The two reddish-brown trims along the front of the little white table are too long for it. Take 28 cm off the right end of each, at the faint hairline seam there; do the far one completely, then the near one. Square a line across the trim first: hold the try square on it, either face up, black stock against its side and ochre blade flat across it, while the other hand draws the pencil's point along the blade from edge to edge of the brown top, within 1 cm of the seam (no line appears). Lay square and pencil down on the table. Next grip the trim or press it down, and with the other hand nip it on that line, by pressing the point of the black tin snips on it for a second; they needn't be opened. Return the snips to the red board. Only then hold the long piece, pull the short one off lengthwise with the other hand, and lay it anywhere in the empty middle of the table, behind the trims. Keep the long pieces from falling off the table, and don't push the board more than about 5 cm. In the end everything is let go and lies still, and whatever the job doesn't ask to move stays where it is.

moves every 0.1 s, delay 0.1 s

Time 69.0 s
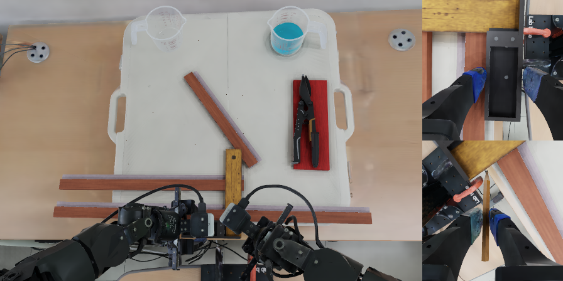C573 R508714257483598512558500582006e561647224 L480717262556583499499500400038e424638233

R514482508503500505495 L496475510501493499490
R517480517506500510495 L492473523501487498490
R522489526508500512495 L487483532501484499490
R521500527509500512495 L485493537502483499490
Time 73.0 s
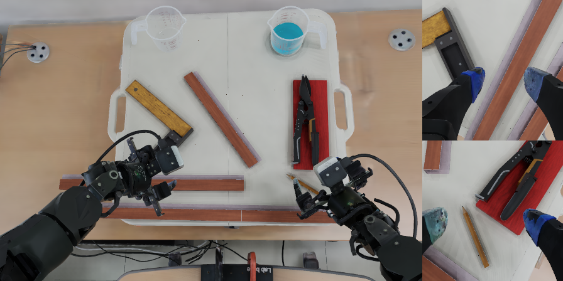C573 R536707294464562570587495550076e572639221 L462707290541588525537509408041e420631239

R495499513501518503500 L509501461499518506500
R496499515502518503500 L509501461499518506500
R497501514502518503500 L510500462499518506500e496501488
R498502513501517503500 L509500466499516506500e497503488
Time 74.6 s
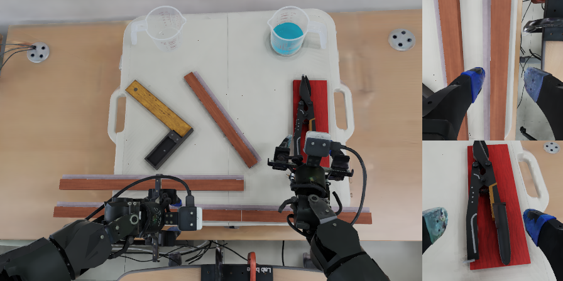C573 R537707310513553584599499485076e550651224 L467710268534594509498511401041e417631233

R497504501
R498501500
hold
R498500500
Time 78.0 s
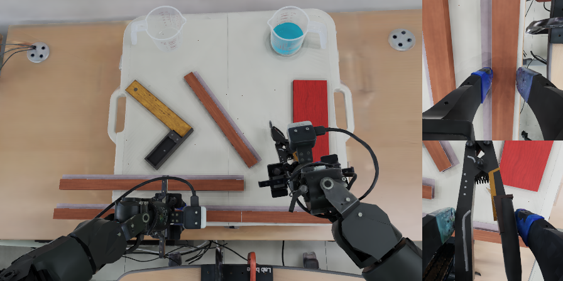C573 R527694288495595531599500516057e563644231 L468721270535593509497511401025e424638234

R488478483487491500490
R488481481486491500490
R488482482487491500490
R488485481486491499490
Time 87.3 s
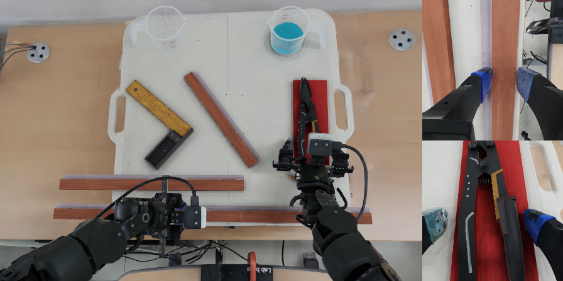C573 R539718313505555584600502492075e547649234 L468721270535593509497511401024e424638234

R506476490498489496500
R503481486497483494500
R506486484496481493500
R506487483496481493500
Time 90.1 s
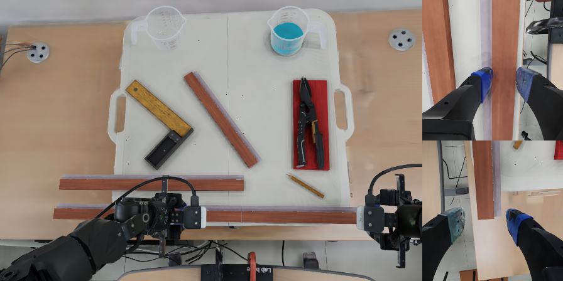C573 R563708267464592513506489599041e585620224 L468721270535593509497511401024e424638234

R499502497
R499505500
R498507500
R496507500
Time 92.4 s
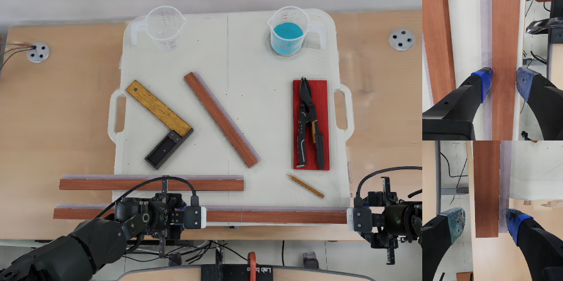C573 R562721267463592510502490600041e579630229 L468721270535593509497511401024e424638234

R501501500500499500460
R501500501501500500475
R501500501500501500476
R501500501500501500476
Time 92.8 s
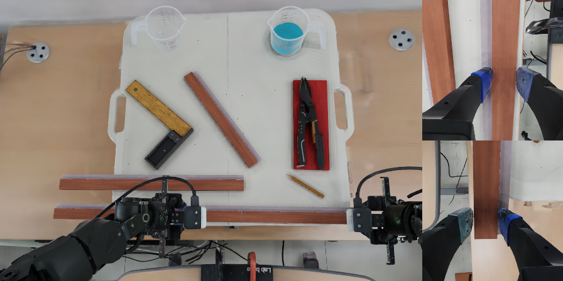C573 R562721267462592509501490600024e578630230 L468721270535593509497511401024e424638234

R502500500500500499476
R505500500
R507500500
R512500500
R515500501
R518500500 L498500500
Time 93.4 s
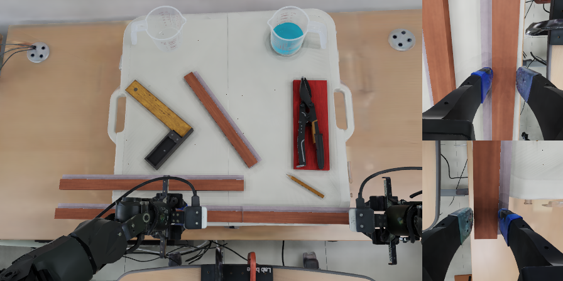C573 R563721267461591509501490600024e578630230 L469721270536593509497511401024e424638234

R521500501 L497500500
R520496500500501498490 L496501500
R518493500500501498490 L494501500
R518491500 L493502501
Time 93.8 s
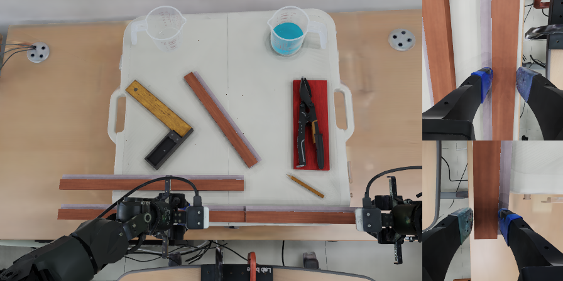C573 R564721267457590509501490600025e578630231 L471720269538592509497511401024e424638234

R517490500500502497490e506494493 L493502501
R516490500500502498490e506495493 L492502501500499503490
R516491500 L493502500500499503490
R516492498500501498490 L493503499
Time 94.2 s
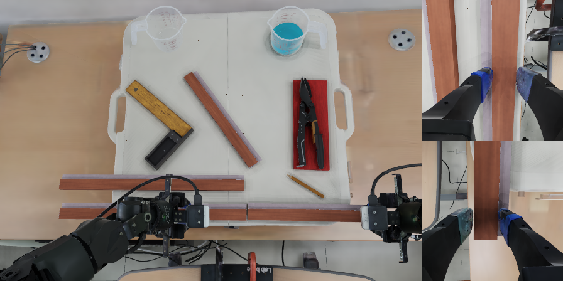C573 R566717268457590510501490599025e579629230 L470720270537593510498511401024e424638234

R510494499
R501497499 L508499498
L507499498
L506499498
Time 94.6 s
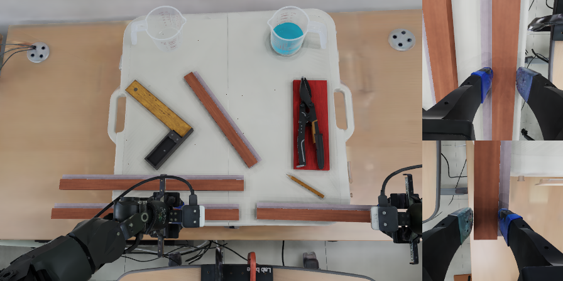C573 R570716268459591510501489599024e581627229 L467721270533594510498511401024e423637234

L505499498
L505499499
L504499499
L504499499
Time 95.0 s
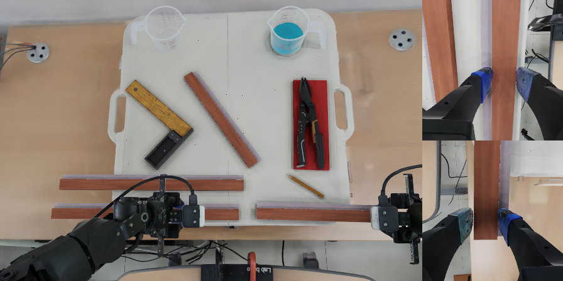C573 R570715268459591510501489599024e581627229 L467721270533594510498511401024e423637234

L503500499
L503500499
L502500500
hold
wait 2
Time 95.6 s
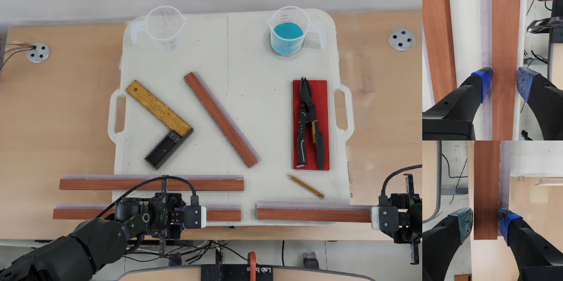C573 R570715268459591510501490599024e581627228 L468721270534593510498511401024e424638234

hold
R497488504500503500490 L499500500500500500520
R493476507500506500490 L500500500500500500520
R485473515501510501490 L499499501500500500516
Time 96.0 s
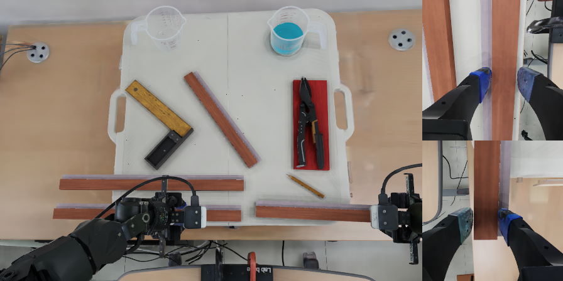C573 R569712269459591511505490599024e582625227 L468721270534593510498511401034e424638234

R479477518501513500490
R479484515501510501490
R477493516500509501490 L499494501
R476500519499512499490e496505510 L499489501
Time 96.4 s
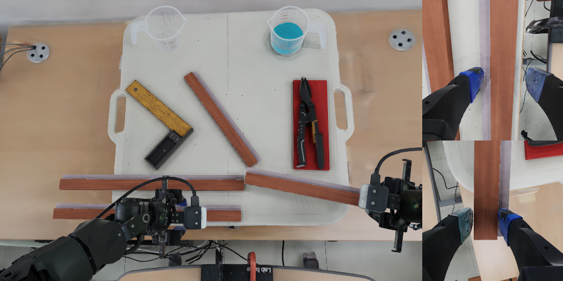C573 R563704275462591518522489597024e584622225 L468721269535593509497511401043e423637234

R472500519501510502490e495505512 L500488501
R473499520502508501490 L495479501
R477500522501510500490 L491468502
R471500523501510501490 L488462503
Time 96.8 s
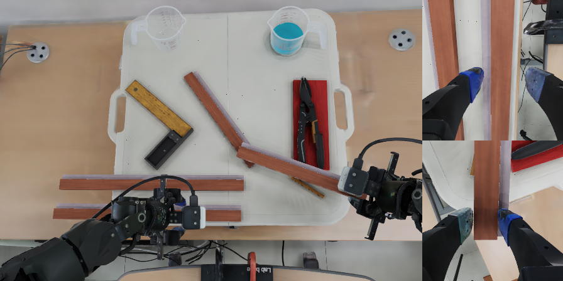C573 R555706281466591523537491592024e583624228 L468715269535593508498510400043e420635233

R478498518502507501490 L493473503
R479498518502507501490 L494473503
R479500520501510500490 L492468500
R472499524501511502490e486511516 L489462503
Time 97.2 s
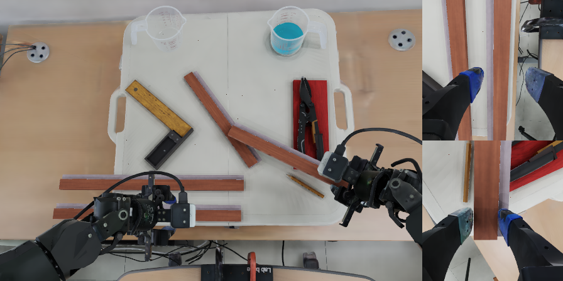C573 R547706287469591527548490587024e579629231 L465703269535593508498509400043e414628231

R479499518501508501490e490506513 L493473503
R480500519501509500490 L497488503e495488504
R476502522500512500490 L499497501e498492505
R472500522501511501490 L498499501
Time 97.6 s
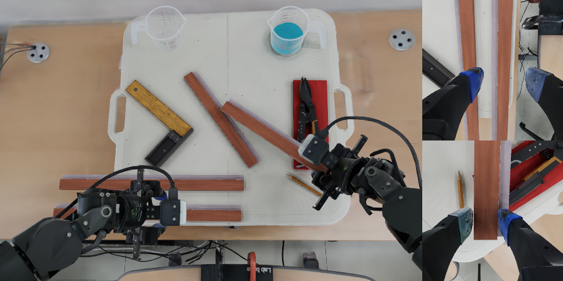C573 R537707295474591532562491578024e573633236 L462695269534594508497510401043e411622231

R472498524501511501490
R473500526501513500490
R473499524501512501490
R472499523501512501490
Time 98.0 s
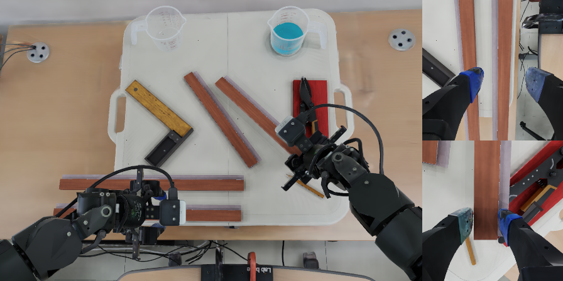C573 R528707302478591536572490568024e565638241 L462695269534594508497510401043e411621231

R473499526500514500490
R473499523500511500490
R483509514501506500490
R496522506
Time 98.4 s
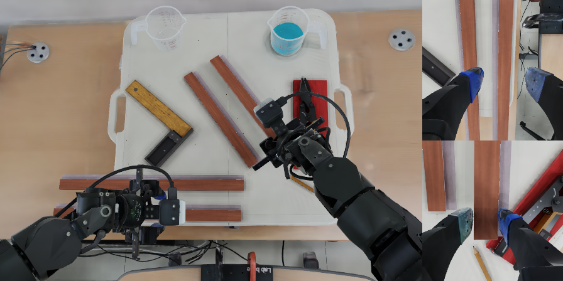C573 R519708310483590539582491556024e553641247 L462695269534594509497510401043e410621231

R502527501
R500525499
R497519500
R497514501
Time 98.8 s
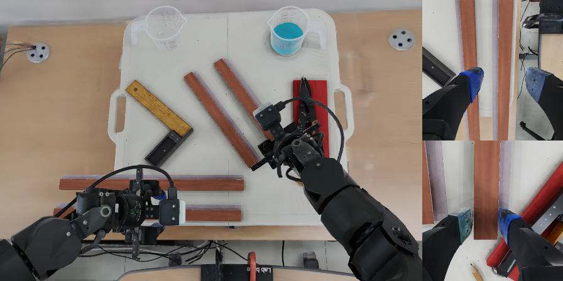C573 R519718311485590540584490554024e547642249 L462695270534593509497510401043e410621231

R499509500
R499506499
R499503499499499499518
R499502499499498499518
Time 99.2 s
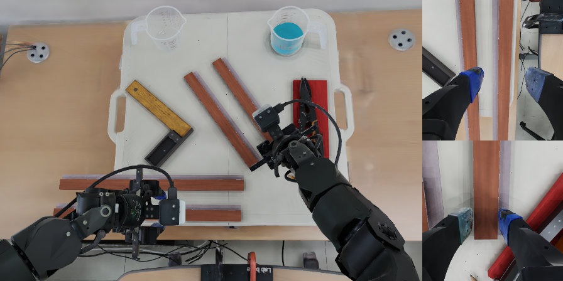C573 R519721312484590541584490553025e543642250 L462695270534593509497510401043e410621231

R499501500500499499515
hold
R498499501
R498499502
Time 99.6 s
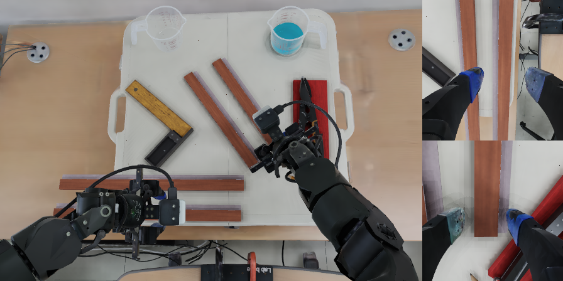C573 R519721311484590540583490554041e543642250 L462695270534593509497510401043e410621231

R499499501
R499492501
R501485501
R505475497
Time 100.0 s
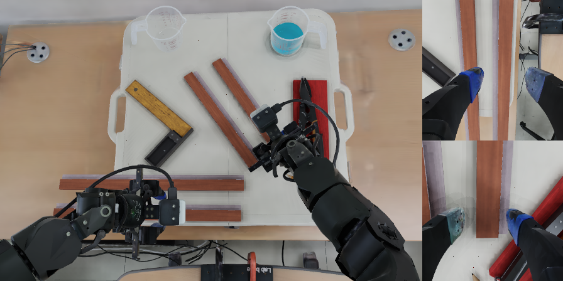C573 R518719312485590540583489555041e544642250 L462695270534593509497510401043e410621231

R511469493
R512469491
R509478493
R507482494
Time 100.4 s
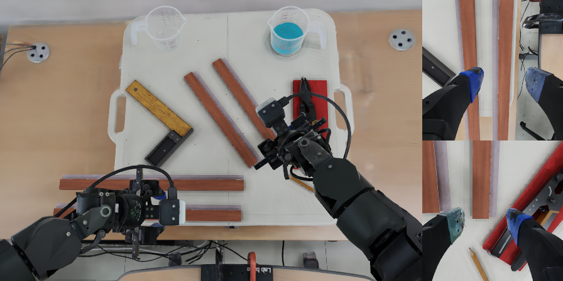C573 R521707310485590541583489555041e555640246 L462695270534593509497510401043e410621231

R507483493
R507484494e510500491
R506487495e507501492
R505490495
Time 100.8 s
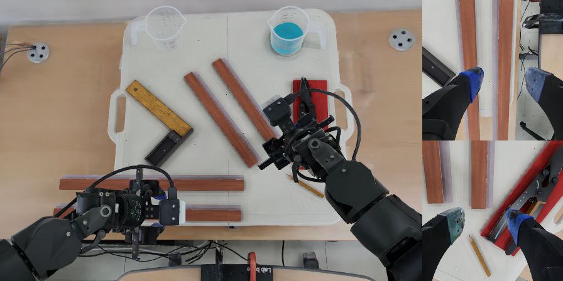C573 R523700309485590541583489554041e559639244 L462695270534593509497510401043e410621231

R505492496
R505494496
R504494496
R505494496
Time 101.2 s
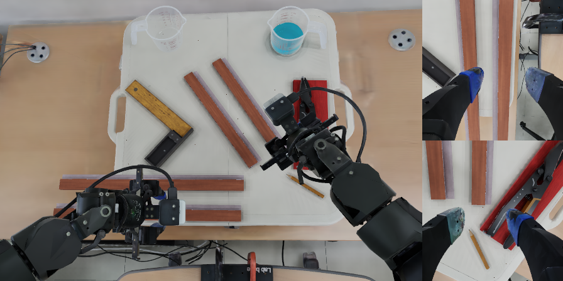C573 R524697308485590541583489555041e561639243 L462695270534593509497510401043e410621231

R505494497
R504497497
R503499498
R503500498
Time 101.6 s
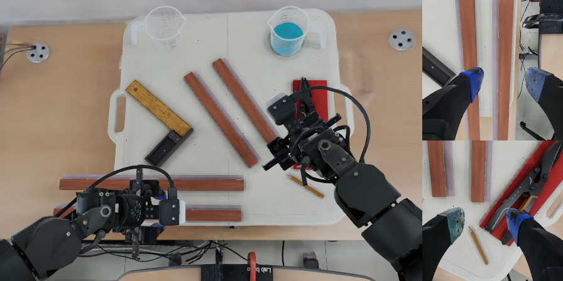C573 R524695307485590541583489555041e563638243 L462695270534593509497510401043e410621231

R503501498
R503501498
R503501498
R502501498
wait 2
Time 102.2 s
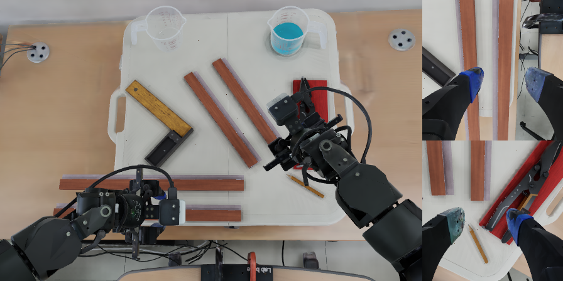C573 R525695307485590541583489555041e563638242 L462695270534593509497510401043e410621231

hold
hold
hold
hold
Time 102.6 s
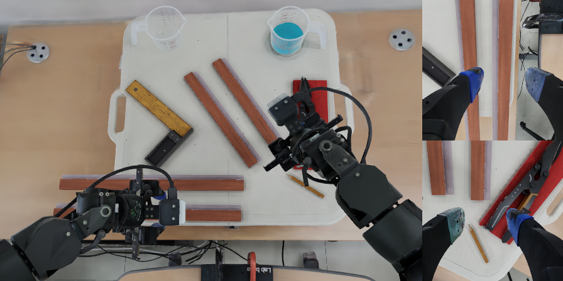C573 R525695307485590541583489555041e563638242 L462695270534593509497510401043e410621231

hold
hold
hold
hold
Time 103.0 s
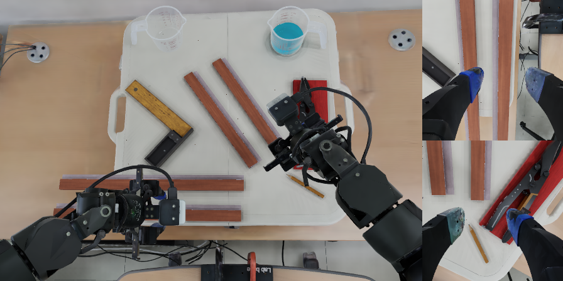C573 R525695307485590541583489555041e563638242 L462695270534593509497510401043e410621231

hold
hold
hold
hold
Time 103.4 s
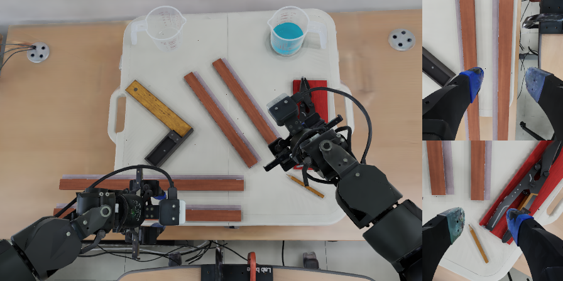C573 R525695307485590541583489555041e563638242 L462695270534593509497510401043e410621231

done
